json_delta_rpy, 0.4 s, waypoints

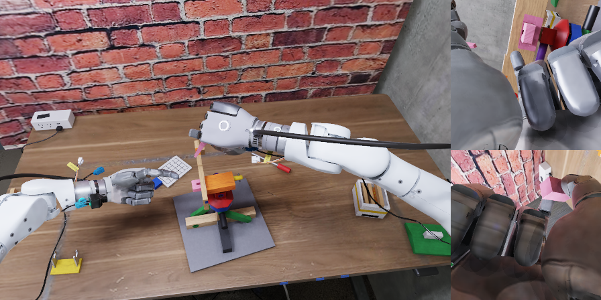R 536 36 334, 68 17 -71, -40 -73 -55, 12, tips -52 -155 227, -51 -174 227, -26 -147 133, -5 -150 127, 11 -158 120. L 494 142 254, -51 -82 27, 36 -48 -80, 56, tips -80 136 218, -79 203 218, -34 149 119, -14 153 120, 4 157 115. Camera 41 66 873, 64 -10 -76, -15 -99 0

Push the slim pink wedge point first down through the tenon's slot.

{"right": {"position": {"x": -32.4, "y": 41.5, "z": -9.1}, "rotation": {"roll": -20.7, "pitch": -8.7, "yaw": 15.0}, "grip": 0.00, "middle": {"middle_x": 0.0, "middle_y": -0.1, "middle_z": -0.1}, "ring": {"ring_x": 0.0, "ring_y": 0.1, "ring_z": 0.1}, "little": {"little_x": 0.0, "little_y": -0.1, "little_z": -0.1}}, "left": {"position": {"x": 0.2, "y": 0.3, "z": -0.2}, "grip": 0.62, "thumb": {"thumb_x": 0.0, "thumb_y": 0.2, "thumb_z": 0.0}, "index": {"index_x": 0.3, "index_y": -0.6, "index_z": 0.0}, "middle": {"middle_x": 0.0, "middle_y": -0.1, "middle_z": 0.2}, "little": {"little_x": 0.0, "little_y": 0.1, "little_z": -0.1}}}
